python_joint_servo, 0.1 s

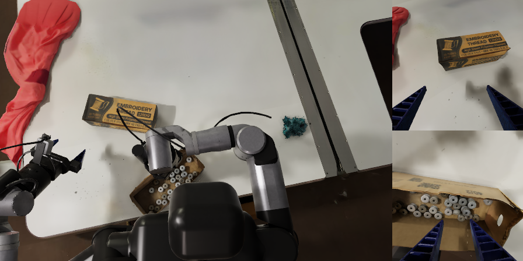R joints -104 -19 73 -93 -95 90 -41, 259 73 112, -1 -1 -100, 76 -66 0, 45. L joints 46 67 57 -122 109 50 119, 339 417 222, 74 -31 -60, -39 -92 -1, 103. Camera 71 -1 1221, 29 -2 -96, -5 -100 1
right.servo_j([-1.818, -0.332, 1.276, -1.617, -1.656, 1.563, -0.722])
right.gripper.move(0.045)
left.servo_j([0.801, 1.171, 1.000, -2.130, 1.901, 0.881, 2.070])
left.gripper.move(0.103)

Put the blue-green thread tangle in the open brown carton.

right.servo_j([-1.811, -0.433, 1.256, -1.685, -1.686, 1.578, -0.595])
right.gripper.move(0.087)
